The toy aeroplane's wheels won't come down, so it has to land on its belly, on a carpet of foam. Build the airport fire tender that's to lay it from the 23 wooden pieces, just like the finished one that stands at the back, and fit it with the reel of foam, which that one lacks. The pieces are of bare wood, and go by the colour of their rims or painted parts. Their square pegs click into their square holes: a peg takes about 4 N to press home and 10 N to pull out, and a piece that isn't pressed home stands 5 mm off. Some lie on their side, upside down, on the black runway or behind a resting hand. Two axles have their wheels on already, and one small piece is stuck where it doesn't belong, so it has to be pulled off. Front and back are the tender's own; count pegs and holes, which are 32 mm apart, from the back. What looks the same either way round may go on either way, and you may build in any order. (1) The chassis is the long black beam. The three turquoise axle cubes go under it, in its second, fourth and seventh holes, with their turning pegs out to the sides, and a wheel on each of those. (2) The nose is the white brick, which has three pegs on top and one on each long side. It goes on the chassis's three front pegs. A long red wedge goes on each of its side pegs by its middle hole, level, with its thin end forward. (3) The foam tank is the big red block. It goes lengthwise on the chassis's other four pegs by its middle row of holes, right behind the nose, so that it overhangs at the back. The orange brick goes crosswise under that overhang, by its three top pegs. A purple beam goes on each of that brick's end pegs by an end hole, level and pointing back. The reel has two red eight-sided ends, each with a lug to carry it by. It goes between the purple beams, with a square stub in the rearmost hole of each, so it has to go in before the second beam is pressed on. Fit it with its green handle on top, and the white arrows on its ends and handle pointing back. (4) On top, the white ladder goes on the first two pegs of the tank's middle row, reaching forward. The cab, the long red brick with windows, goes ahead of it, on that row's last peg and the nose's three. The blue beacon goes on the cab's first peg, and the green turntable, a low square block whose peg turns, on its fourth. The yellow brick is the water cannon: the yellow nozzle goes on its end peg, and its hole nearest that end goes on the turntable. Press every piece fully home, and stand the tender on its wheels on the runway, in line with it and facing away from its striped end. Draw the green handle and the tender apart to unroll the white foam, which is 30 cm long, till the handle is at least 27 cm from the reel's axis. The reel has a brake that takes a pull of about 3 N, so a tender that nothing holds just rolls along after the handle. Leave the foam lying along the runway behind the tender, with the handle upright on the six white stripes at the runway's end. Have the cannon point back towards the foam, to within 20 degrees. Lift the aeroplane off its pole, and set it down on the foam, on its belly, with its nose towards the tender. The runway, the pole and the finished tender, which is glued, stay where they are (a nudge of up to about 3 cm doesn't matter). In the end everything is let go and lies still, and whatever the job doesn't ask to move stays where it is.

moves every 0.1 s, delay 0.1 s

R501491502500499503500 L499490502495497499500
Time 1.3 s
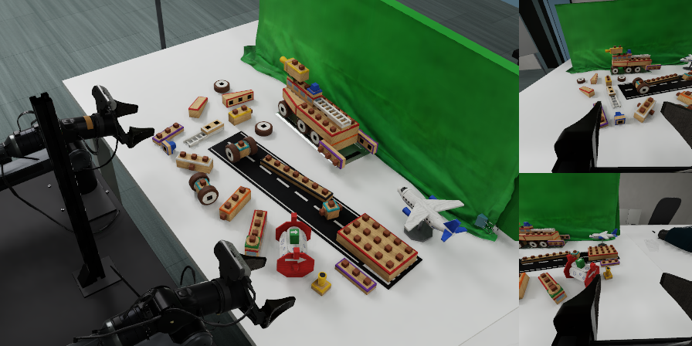C542 R506712409584526548550498413100 L422714537582524552552507415100

R501483504499499506500 L499479505490495499500
R504469509499498510500 L502461508481491497500
R507460513498498512500 L506448511474488495500
R507468511498499510494 L512447515470487493495
R506480508499500507494 L517451517468487492495
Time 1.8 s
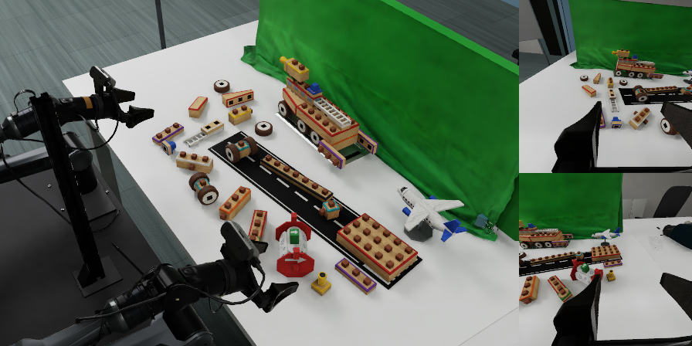C542 R507702412579536549552502414099 L422701540577532555561490421099

R504490506499500506486 L523456522464486491486
R503492506500499505489 L526459526461484490488
R504489507500499504492 L529466533459482489486
R505486508499499505500 L531472537458480489491
R513476517498500509500 L533481542459479489500
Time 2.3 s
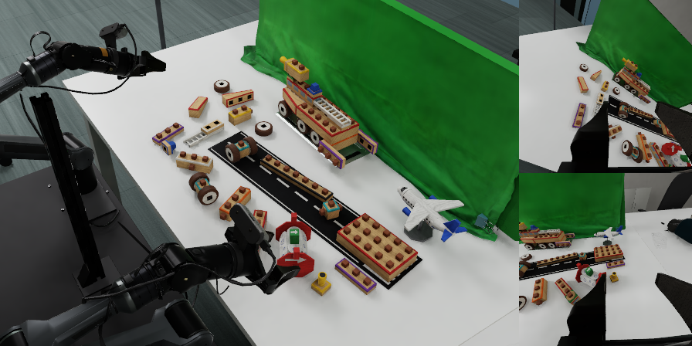C542 R509698414576543549552506415082 L431682551570550551571448453078

R519468526497499513500 L535487546460477489500
R525467535497500515494 L535496551461476490500
R528471539495501515494 L534501553461475491500
R530482544494502515484 L533510556462473491500
R531490547493502515487 L532517557462472492500
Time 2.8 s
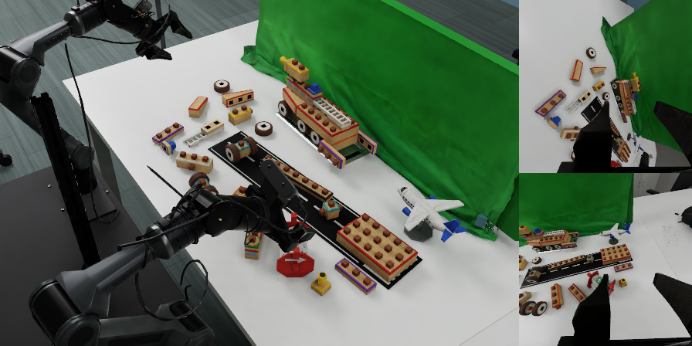C542 R517686428565559548551512415073 L446680572562567540569429513076

R531501550492502515481 L529523558463471492500
R531508552492502514486 L526530558463470493500
R529520555491503514482 L522539556464470494500
R527530557490503513487 L520545555465469495500
R523539556490503511494 L515553551467470496500
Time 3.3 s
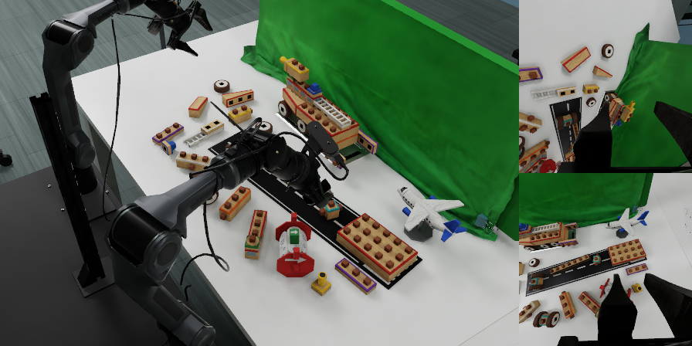C542 R529690451550578538546513412042 L457692598554580528544445571076

R521545555490504510500 L511558547469471496500
R516551552490504509500 L507562541471473496500
R513554550490504509500 L506564538473475496500
R509555545490504507500 L503564531476478496500
R506555541490504506500 L500564527478480497500
